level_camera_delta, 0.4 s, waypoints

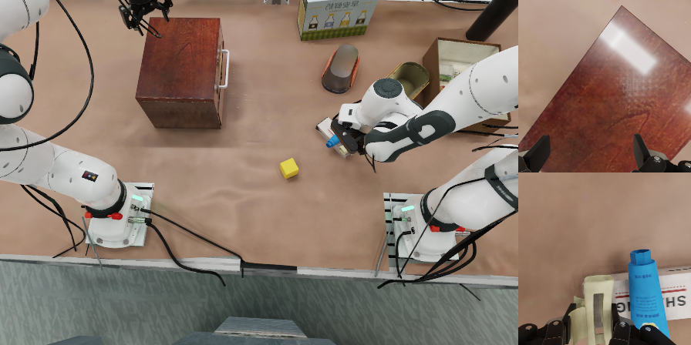R 331 1023 469, 0 100 -1, -50 1 86, 41. L -327 749 749, 0 100 0, 80 0 60, 88. Camera 1080, 0 94 34, 100 0 0

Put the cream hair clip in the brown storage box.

R581393554501516500460 L500500500500500500501
